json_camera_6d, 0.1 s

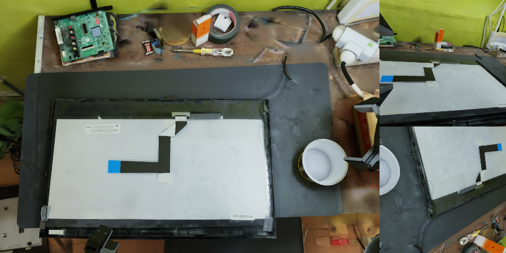R 332 16 703, -56 0 83, 28 -94 19, 107. L -164 226 669, 36 -72 59, 3 64 77, 62. Camera 867, 2 -23 -97
{"right": {"position": [0.332, 0.016, 0.703], "rotation": [-0.777, -0.341, -0.529, 0.282, -0.940, 0.191], "gripper": 0.107}, "left": {"position": [-0.164, 0.226, 0.669], "rotation": [0.934, 0.253, -0.254, 0.034, 0.642, 0.766], "gripper": 0.062}}

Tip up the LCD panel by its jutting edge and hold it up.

{"right": {"position": [0.317, 0.042, 0.701], "rotation": [-0.828, -0.207, -0.521, 0.108, -0.971, 0.214], "gripper": 0.107}, "left": {"position": [-0.151, 0.287, 0.710], "rotation": [0.905, 0.401, -0.142, -0.071, 0.471, 0.879], "gripper": 0.062}}
